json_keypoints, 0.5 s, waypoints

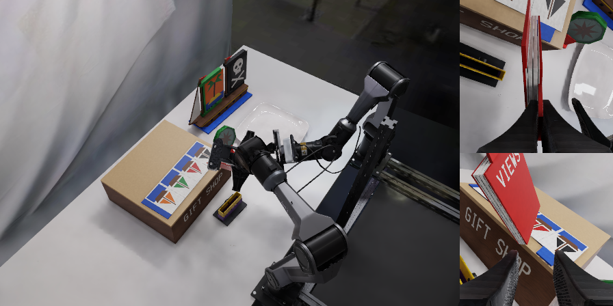R 253 62 195, 77 61 -17, 63 -69 36, 27. L 255 151 265, 38 -34 -86, 31 -83 46, 3. Camera -109 693 1158, 36 -49 -79, -81 -59 0
{"right": {"points": [160.6, -12.1, 215.4, 238.4, 77.9, 186.9, 267.9, 45.4, 203.6]}, "left": {"points": [209.8, 191.8, 368.2, 258.6, 141.5, 270.1, 251.7, 160.3, 259.6]}}

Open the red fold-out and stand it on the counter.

{"right": {"points": [143.2, -0.9, 244.8, 241.5, 68.3, 226.8, 258.7, 37.1, 242.9]}, "left": {"points": [213.5, 183.1, 378.6, 265.0, 135.4, 280.7, 266.8, 154.4, 274.5]}}
